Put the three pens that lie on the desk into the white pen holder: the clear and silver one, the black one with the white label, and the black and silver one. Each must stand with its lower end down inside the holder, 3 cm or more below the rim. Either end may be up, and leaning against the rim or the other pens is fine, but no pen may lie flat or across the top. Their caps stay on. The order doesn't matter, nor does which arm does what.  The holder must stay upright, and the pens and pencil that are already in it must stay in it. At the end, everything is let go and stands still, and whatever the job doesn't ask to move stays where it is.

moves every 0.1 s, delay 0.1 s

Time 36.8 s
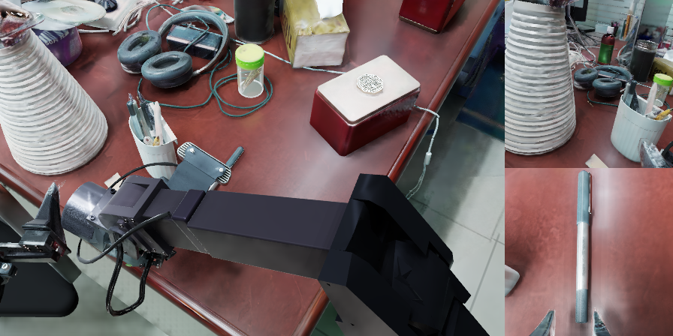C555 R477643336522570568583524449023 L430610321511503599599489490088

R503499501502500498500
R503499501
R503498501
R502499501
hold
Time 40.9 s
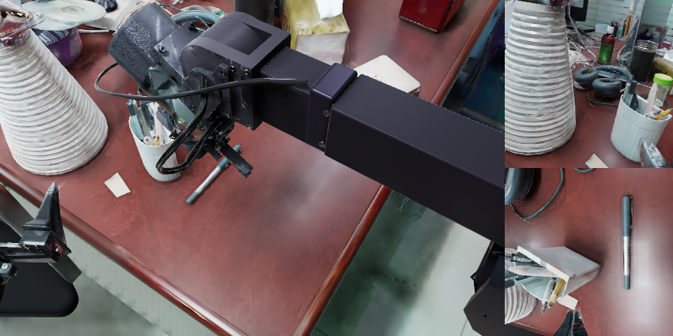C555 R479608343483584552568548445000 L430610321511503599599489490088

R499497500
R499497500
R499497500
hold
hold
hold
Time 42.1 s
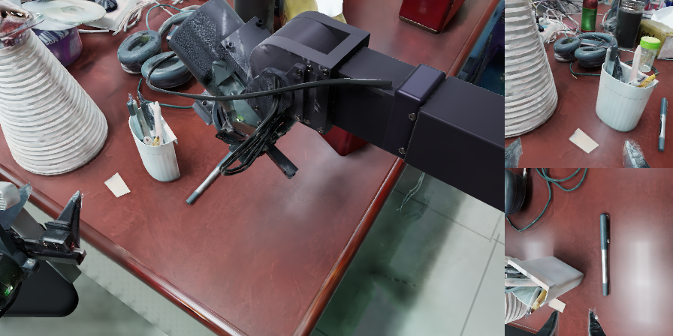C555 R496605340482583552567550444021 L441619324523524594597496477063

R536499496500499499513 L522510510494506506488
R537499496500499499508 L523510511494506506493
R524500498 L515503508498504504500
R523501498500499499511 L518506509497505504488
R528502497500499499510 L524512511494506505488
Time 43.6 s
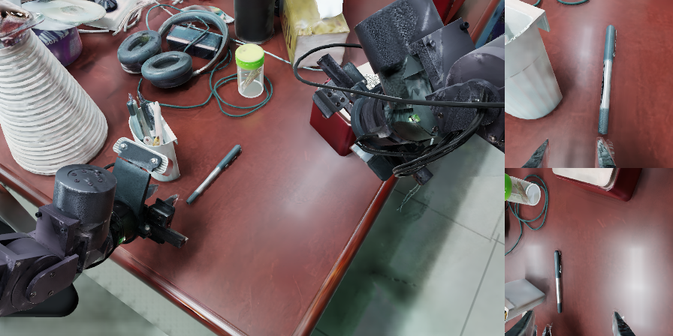C555 R525602336480582553567551446049 L469638336536561571586506450030

R501504499 L508508501496505503500
R501504499 L507507501496504503500
R501504499 L507505501496504503500
R501504500 L507505501496504502500
R500503500 L506506500496504502500
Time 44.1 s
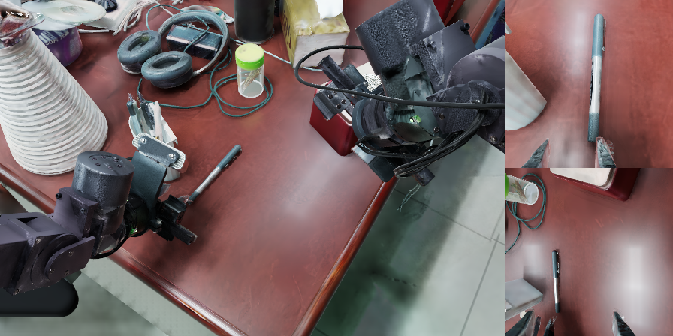C555 R526602336481583552567550446049 L472641337537566565583507445030

R500502500 L505505500497503502500
L502502500
hold
hold
hold
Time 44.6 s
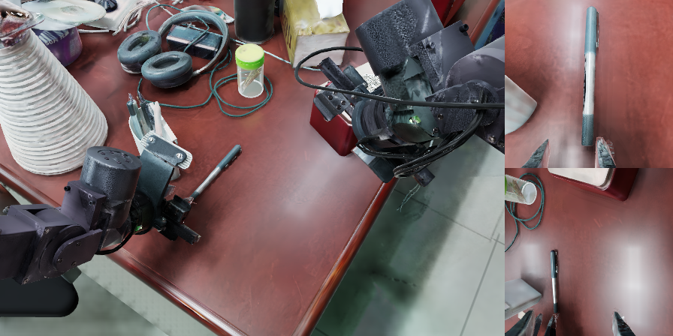C555 R526603336481583552568550446049 L473642337537569562582507443030

hold
L508501503
L512502506
L511501505
L506503506
L504505507
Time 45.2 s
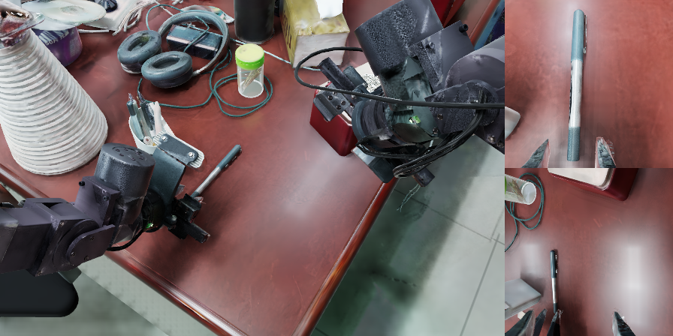C555 R526603336481583552568550446049 L477644338538569561581507442030

L502504506
L502502506
L502503506
L501503505
L501503505
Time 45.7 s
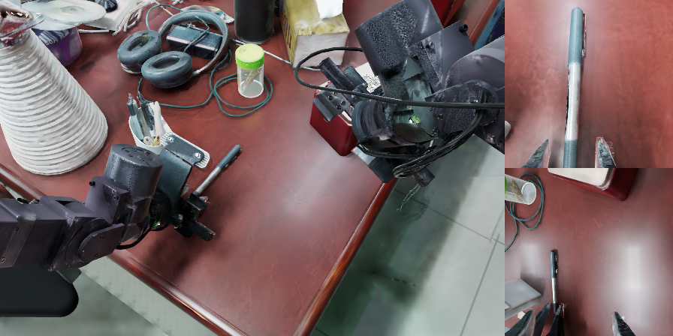C555 R526603336481583552568550446049 L478647340538570561581507442030

L501503505
L501502504
L500501503501499500470
L499501501500499500470
L498501501500499500484
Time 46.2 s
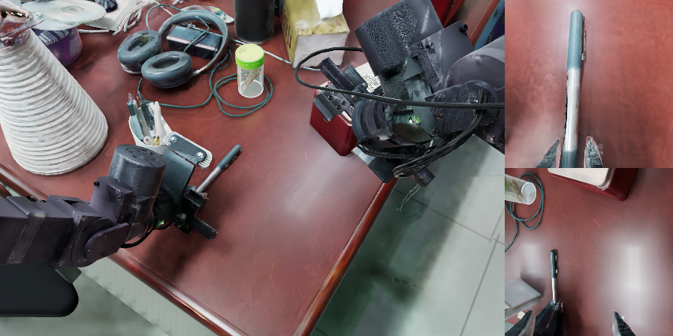C555 R526603336481583552568550446049 L478647341539569562581507442009

L498501501500499500492
L499501500500499500492
L499501500500499500492
hold
hold
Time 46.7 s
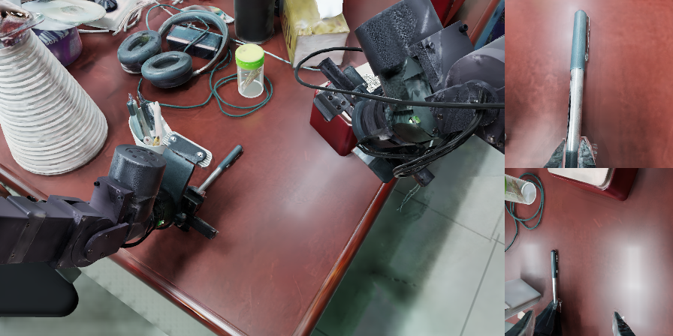C555 R526603336481583552568550446049 L478647341539569562581506442009

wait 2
L499496500
L499491500
L500482499
L502473501
L498466499502505506492
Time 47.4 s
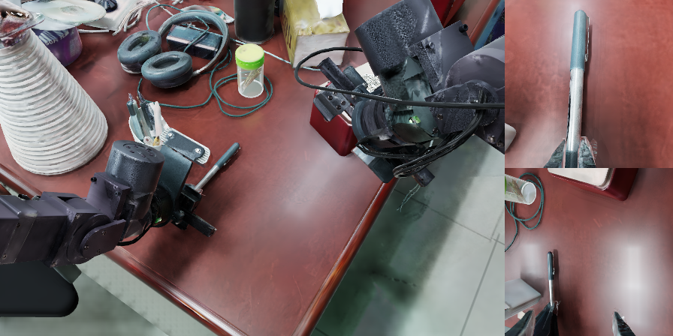C555 R526603336481583552568550446049 L478642342537569562582507443009

L494464495503509513492
L491461494504512518492
L490461494504513519492
L490459495504513520492
L490458496504513520492
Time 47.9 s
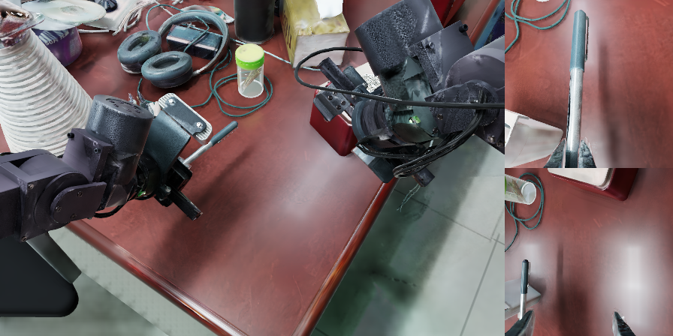C555 R526603336481583552568550446049 L474624341530573562568529433009

L491457496504513520492
L490457496503513519492
L490457496503513519492
L490457496503513519492
L491459497504513520492
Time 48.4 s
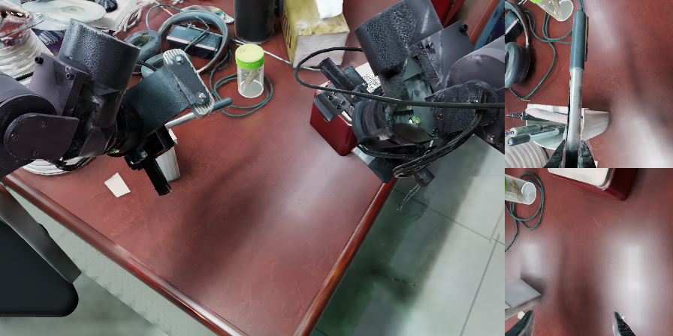C555 R526603336481583552568550446049 L470603341521575562544550425009

L491462497503513520492
L491466497503513520492
L492468497503513520492
L493474497503513520492
L494478497503513520492
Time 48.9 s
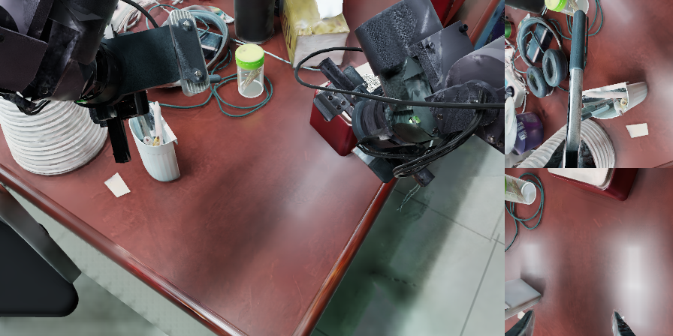C555 R526603336481583552568550446049 L466585341509576565509564424009

L496487497502509513492
L498495498501504506492
L500499498
L501498498
L501498499
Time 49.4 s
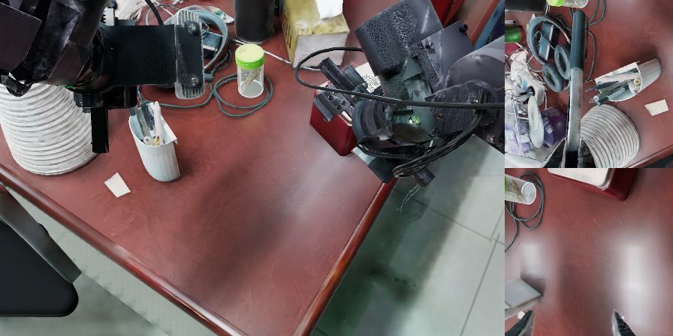C555 R526603336481583552568550446049 L466583341506575566500566425009

L500499499
hold
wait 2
L500499499502518515492
L500499499503536531492
L501499500504547541492
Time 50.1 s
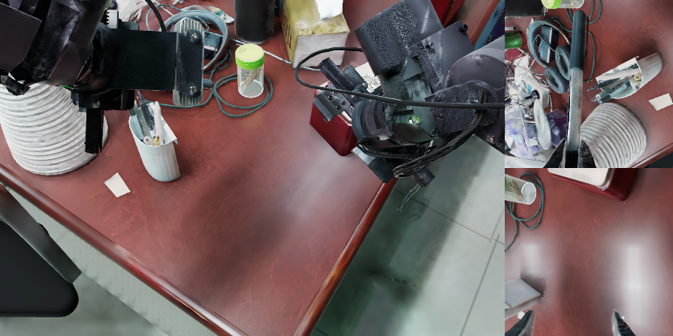C555 R526603336481583552568550446049 L465583341506575566474565428009

L501500500505550544492
L501501500505550544492
L501501500505550545492
L501500500505551544492
L501500500505551545492
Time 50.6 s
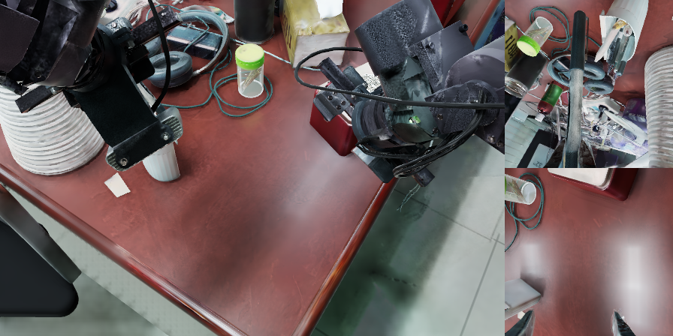C555 R526603336481583552568550446049 L465582341507575566402517491009

L502501513504533529492
L504503527502515513492
L505505532501504503492
L505508528
L503515515
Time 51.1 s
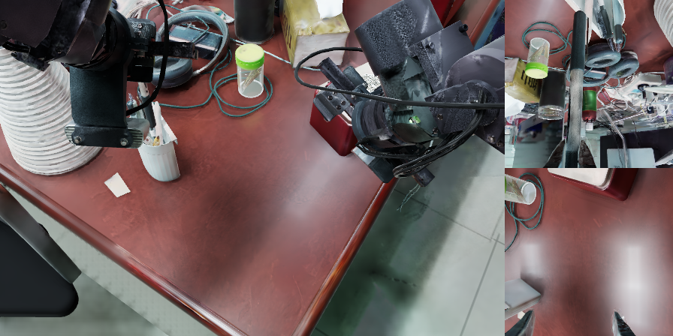C555 R526603336481583552568550446049 L466584351507575566401499511009

L503522506
L502526501
L502523502
L501522502
L501524501
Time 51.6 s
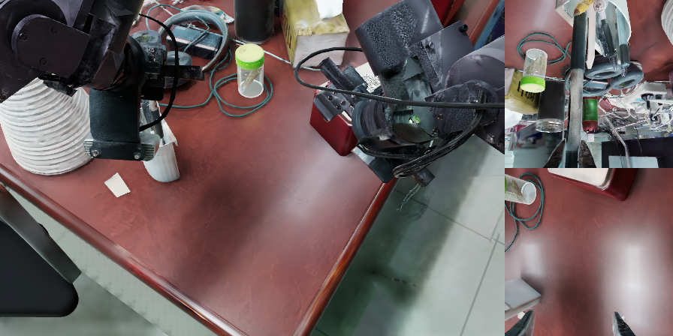C555 R526603336481583552568550446049 L467596352507575565401499512009

L501524501
L501522502
L501515502
L501512502
L501510501
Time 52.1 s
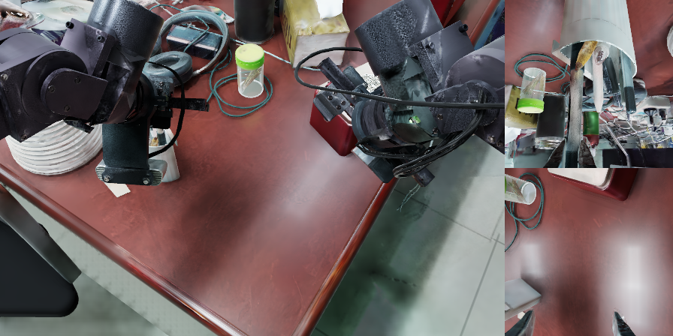C555 R526603336481583552568550446049 L467606352507575565401499512009

L501511501
L501508501
L501505501
L500506501
L500507500
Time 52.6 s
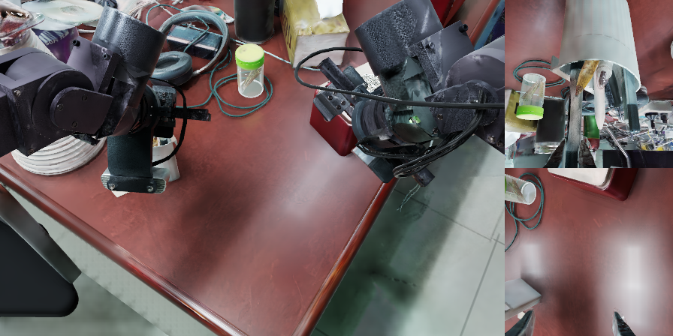C555 R526603336481583552568550446049 L467610352508575566401499512009

L500508500
L500507501
L501504501
hold
hold
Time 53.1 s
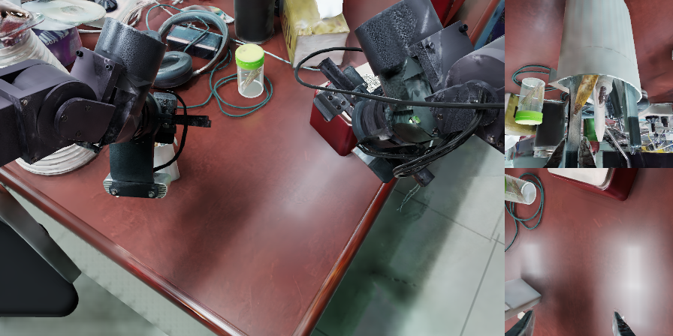C555 R526603336481583552568550446049 L467612352508575566401499512009

hold
hold
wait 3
L500500500500501500514
L500500500500501500509
L500500500500500499506
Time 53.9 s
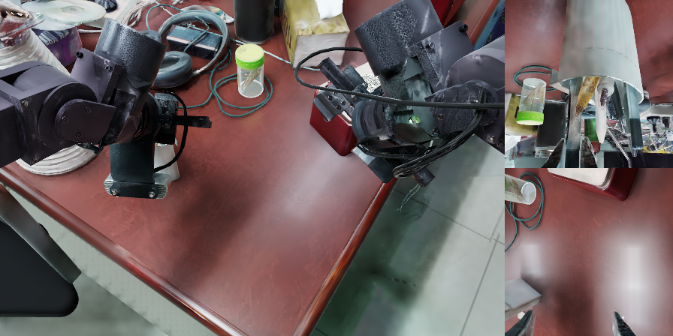C555 R526603336481583552568550446049 L467613352509575566401500513018

hold
hold
hold
L499491495
L499483490
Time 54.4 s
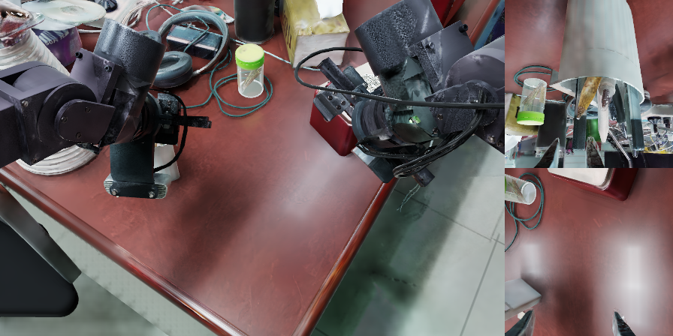C555 R526603336481583552568550446049 L467612352509575566401500513018

L497470485
L497462481
L495465475500499502518
L493472469499499502517
L493479471498499502528
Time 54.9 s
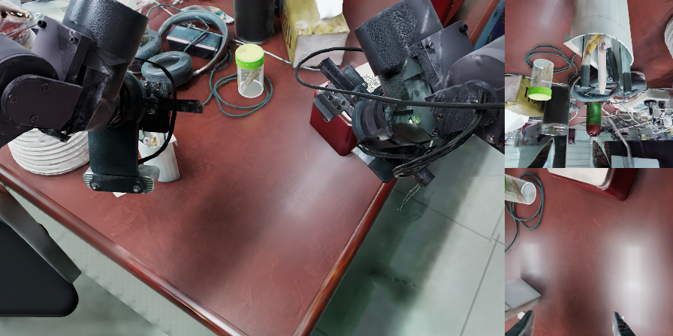C555 R526603336481583552568550446049 L466597342510574567401501514033

L493481476499499501519
L495490486499499501511
L497497494
L498501499
hold
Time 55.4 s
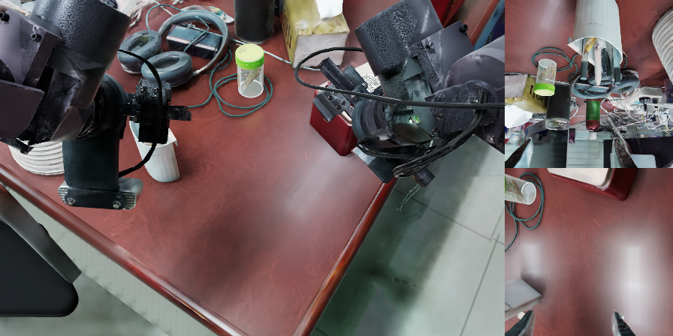C555 R526603336481583552568550446049 L465592336510575566401501514052

hold
hold
hold
hold
hold
hold
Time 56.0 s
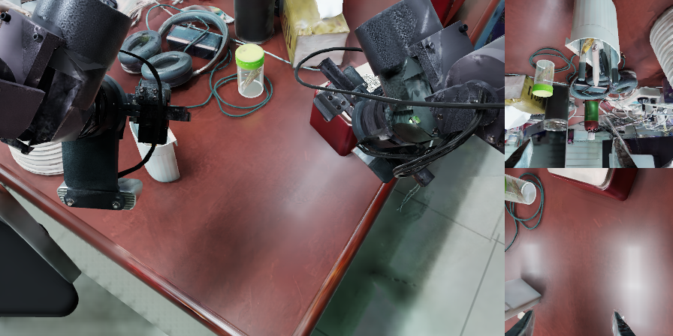C555 R526603336481583552568550446049 L465592336509575566401500513052

hold
hold
hold
hold
hold
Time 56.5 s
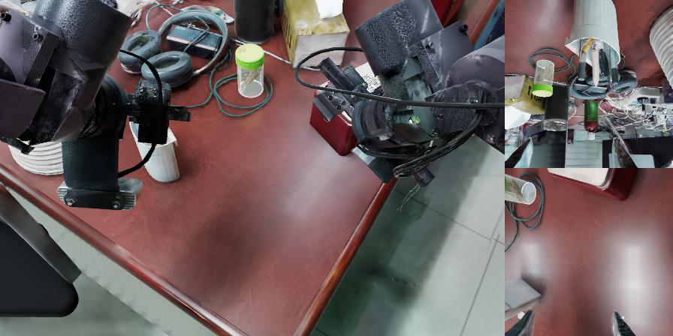C555 R526603336481583552568550446049 L465592336509575566401500513052

done
